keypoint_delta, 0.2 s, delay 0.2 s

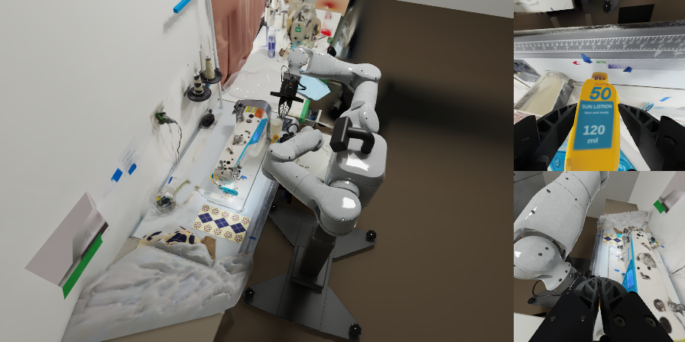R 118 942 980, -23 71 -67, -97 -10 23, 0. L 96 1165 992, -58 71 40, -42 16 -89, 58. Camera 1250, 0 81 59, 100 0 0

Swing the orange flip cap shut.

R500500500 L503503507513491536482506465
